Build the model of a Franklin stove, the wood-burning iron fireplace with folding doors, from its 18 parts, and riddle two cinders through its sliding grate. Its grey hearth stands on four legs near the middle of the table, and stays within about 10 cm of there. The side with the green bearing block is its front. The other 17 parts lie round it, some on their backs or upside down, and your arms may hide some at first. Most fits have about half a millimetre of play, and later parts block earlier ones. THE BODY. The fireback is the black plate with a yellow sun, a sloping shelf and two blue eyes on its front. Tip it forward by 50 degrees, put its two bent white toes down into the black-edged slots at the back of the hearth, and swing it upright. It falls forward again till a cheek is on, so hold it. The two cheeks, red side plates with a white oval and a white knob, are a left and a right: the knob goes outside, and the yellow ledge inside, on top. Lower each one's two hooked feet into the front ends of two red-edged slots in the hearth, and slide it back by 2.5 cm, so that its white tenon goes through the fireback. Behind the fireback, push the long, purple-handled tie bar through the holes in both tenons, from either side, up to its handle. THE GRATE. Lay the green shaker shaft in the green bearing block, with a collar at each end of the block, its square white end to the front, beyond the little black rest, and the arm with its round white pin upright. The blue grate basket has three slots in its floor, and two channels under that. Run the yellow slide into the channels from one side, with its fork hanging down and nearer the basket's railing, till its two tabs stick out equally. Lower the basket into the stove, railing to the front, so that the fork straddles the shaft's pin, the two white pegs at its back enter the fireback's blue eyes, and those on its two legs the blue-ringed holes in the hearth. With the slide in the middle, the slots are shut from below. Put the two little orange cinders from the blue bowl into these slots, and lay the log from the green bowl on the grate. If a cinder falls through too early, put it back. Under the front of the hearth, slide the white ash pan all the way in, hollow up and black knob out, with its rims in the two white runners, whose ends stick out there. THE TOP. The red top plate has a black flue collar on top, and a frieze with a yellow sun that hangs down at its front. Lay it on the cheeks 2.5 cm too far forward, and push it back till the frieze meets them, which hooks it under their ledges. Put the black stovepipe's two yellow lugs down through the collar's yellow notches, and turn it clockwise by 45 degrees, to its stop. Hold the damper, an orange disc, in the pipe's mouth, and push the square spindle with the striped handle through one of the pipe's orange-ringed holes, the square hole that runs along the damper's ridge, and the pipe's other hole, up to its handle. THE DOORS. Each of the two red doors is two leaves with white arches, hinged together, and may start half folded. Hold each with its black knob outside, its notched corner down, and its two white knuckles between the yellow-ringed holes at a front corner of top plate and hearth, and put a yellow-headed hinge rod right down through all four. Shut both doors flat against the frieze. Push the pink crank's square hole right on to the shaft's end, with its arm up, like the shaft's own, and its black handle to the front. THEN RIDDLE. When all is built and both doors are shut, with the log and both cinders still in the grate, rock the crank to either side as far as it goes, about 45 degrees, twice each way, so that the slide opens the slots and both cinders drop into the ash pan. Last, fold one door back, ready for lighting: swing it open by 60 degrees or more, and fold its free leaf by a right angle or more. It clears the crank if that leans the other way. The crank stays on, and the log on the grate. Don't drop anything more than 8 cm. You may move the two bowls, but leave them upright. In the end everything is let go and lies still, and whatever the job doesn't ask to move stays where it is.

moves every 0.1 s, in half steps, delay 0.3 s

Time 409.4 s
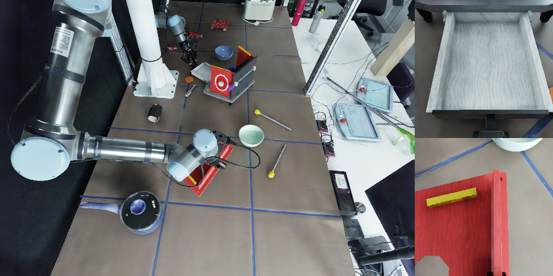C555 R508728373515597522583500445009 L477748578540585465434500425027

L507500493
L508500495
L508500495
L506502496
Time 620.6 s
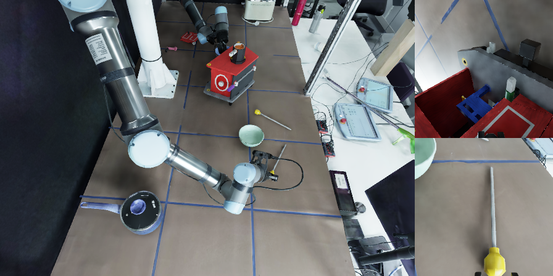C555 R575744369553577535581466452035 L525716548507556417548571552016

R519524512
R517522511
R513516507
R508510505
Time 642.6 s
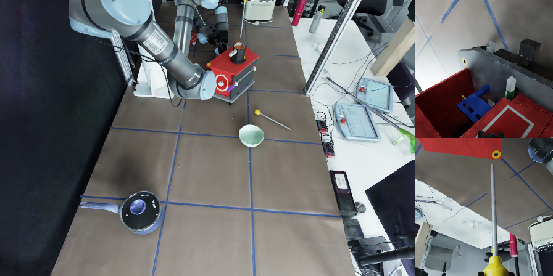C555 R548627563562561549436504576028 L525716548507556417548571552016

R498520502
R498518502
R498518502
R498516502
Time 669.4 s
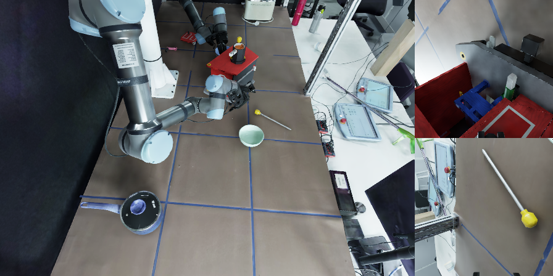C555 R561713476569559542437578495039 L527716547512555418545571554016

R504496500
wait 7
L500500500500500500526
L500500500500500500526
L500500500500500500526
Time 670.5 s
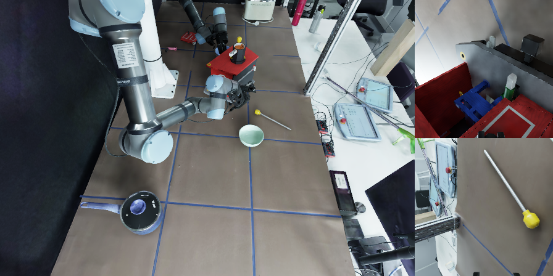C555 R562712476570558542438578496039 L527716547512555418545571554016

L500500500500500500526
L500500500500500500518
hold
hold
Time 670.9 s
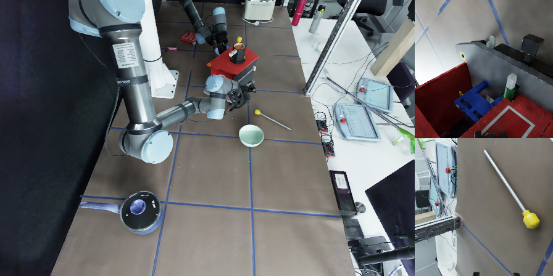C555 R562712476570558542438578495039 L527716547512555418545571554031

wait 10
L499492508
L496486518
L494480529
L496478530
L495476535
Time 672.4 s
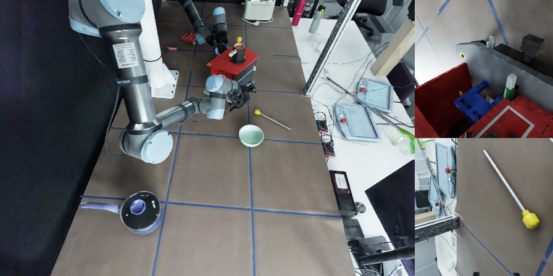C555 R562712476570558542437578495039 L526716547512555418545571554042

L495474537
L495472539
L495472539
L493476541502498502500
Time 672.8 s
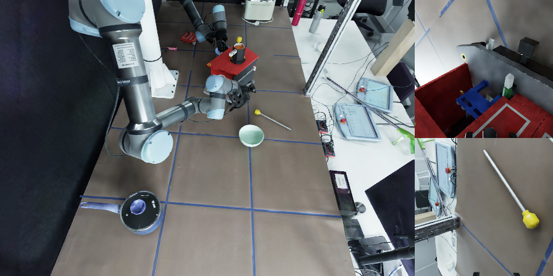C555 R562712476570558542437578495039 L526714550512555418545571554042

L491482543502498506500
L490486545503496508500
L488490545503496508500
L486494545503494510500
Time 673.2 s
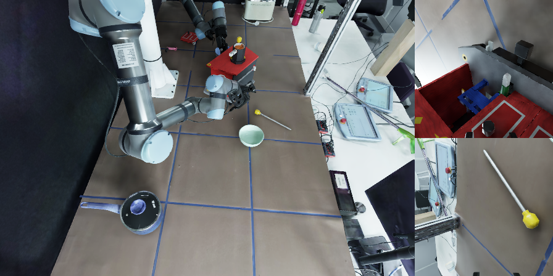C555 R562712476570558542437578495039 L525711555512556418545571554042

L484500544505492512500
L482504544505492514500
L482506544505490516500
L482506546505490516500
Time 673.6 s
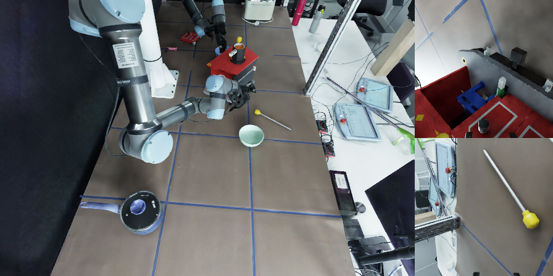C555 R562712476570558542437578495039 L524710560511557419542572556042

L482506544505490516500
L482508544505490516500
L482508544505488518500
L480508544506488520500
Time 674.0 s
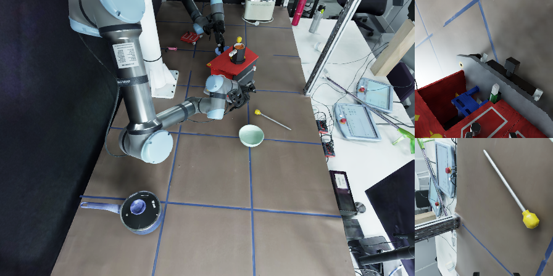C555 R562712476570558542437578495039 L521711566511560420535573559042

L480508544508486519500
L480508544508486519500
L480508544508484521500
L478508544508484521500
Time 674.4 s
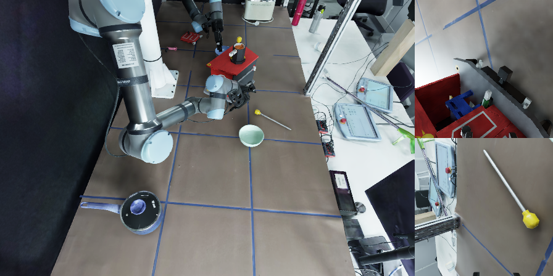C555 R562712476570558542437578495039 L519712571510562422527573562042

L478506544506482522500
L478506544506482522500
L476506544506482524500
L476504544508480523500
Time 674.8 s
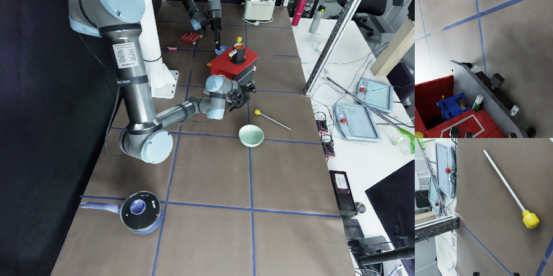C555 R562712476570558542437578495039 L517713577510565425517573566042

L475504542508480523500
L475504542508480523500
L475502542508480523500
L476502544508480523500
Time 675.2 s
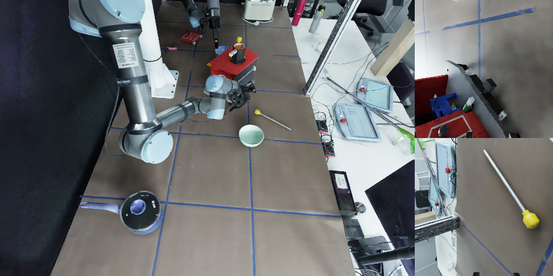C555 R562712476570558542437578495039 L514714582509568428505572569042

L478502544508480521500
L478502544508478521500
L478502544508478521500
L478502544506478522500
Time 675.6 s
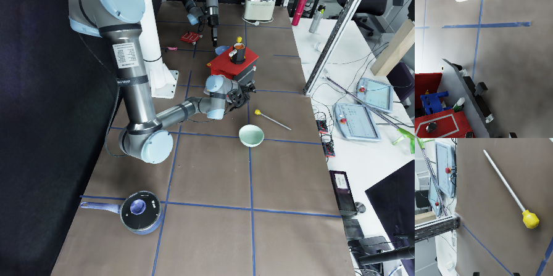C555 R562712476570558542437578495039 L512714587509572431492570571042

L478502544506478520500
L478502544506480520500
L478502544508480519500
L478502544508480519500
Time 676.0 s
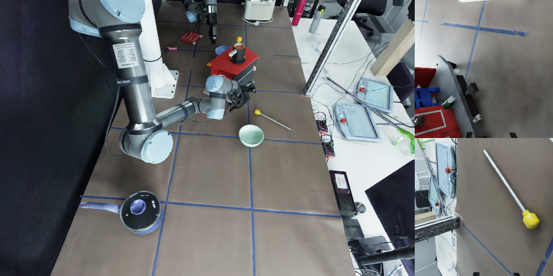C555 R562712476570558542437578495039 L510714592508574433481567572042

L476502544508480519500
L476502544507482517495
L476504544507482515500
L476504544507484515500
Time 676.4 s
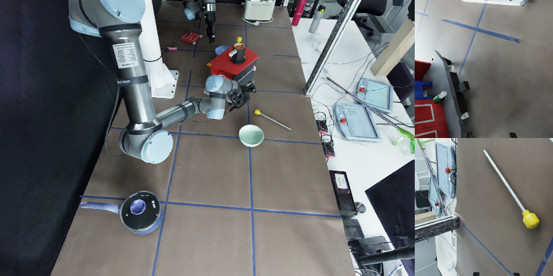C555 R562712476570558542437578495039 L507715597508577436469563571042

L478506544507484515490
L478506544507484515500
L477506542505484516500
L477506542505486514500
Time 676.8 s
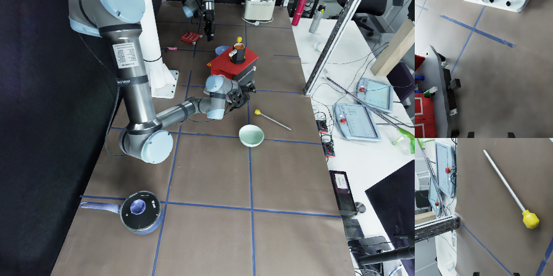C555 R562712476570558542437578495039 L504715604507579440458557570037

L477506542505486512504
L475508542507488511505
L475508542507488511505
L478508544507488511505
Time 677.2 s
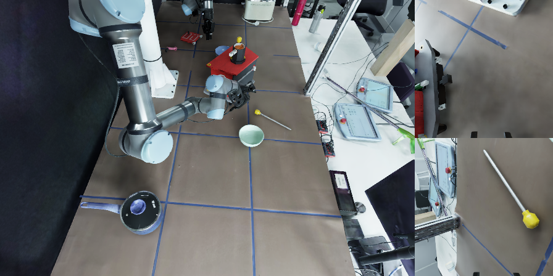C555 R562712476570558542437578495039 L502716609506581442450553569031

L478510544507488511500
L476510544507488511500
L477508542507490509500
L475508542505490510500
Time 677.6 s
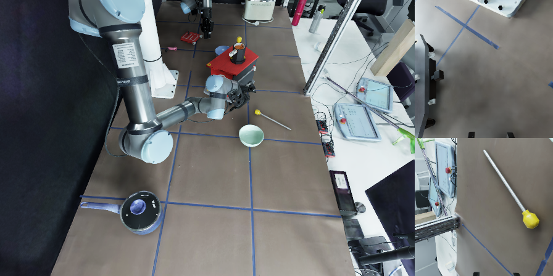C555 R562712476570558542437578495039 L499717614505583445445549568037

L477510542505492510500
L477510542505492508500
L475510542505492508500
L475510542507494507500
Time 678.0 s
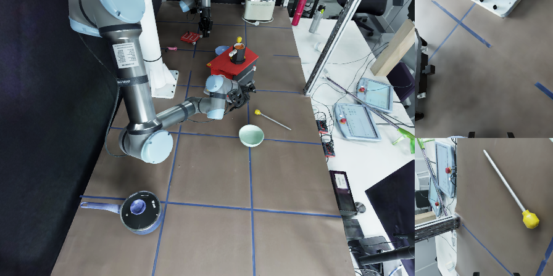C555 R562712476570558542437578495039 L497718620504585447439544566037

L475510542507494507500
L477510542507494507500
L477510542505494508500
L477510542505494508500
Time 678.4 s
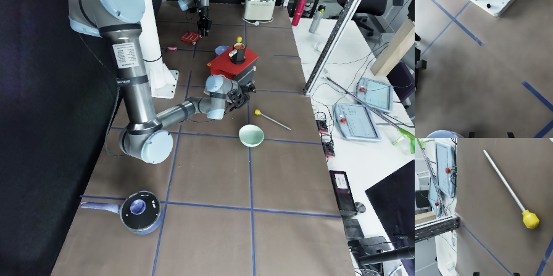C555 R562712476570558542437578495039 L494720625503586449436541565037

L477510542505494508500
L477512542505494508500
L476512544507494507500
L476512544506494505500
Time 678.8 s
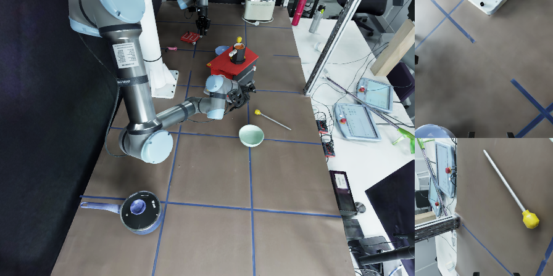C555 R562712476570558542437578495039 L492721630502587451433537564037

L476512544506494505500
L478512544506496505500
L477510542504496506500
L477510542504496506500
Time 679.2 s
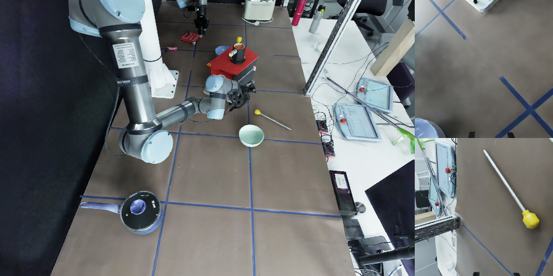C555 R562712476570558542437578495039 L489722635501589454430534563037

L478512544504496506500
L478512544504496506500
L478512546506496505500
L476512546506496505500
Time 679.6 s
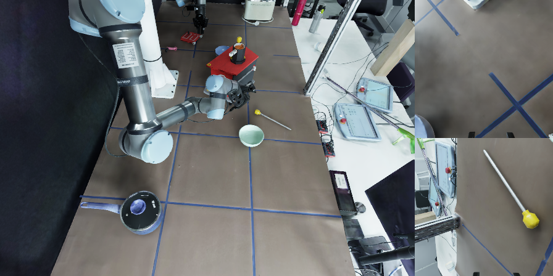C555 R562712476570558542437578495039 L487723640500590456429531563037

L476510546506496505500
L476510546504496506500
L478510544504496506500
L478510544504496506500
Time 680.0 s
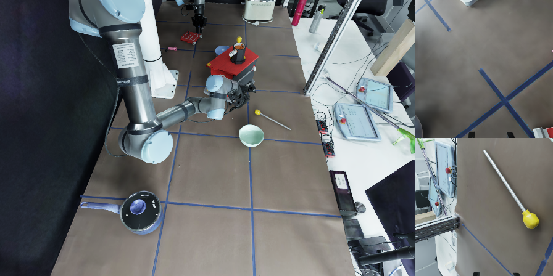C555 R562712476570558542437578495039 L484724645498591458427528562037

L478510544504496506500
L478510544506496503500
L478508546506496503500
L478508546506496503500
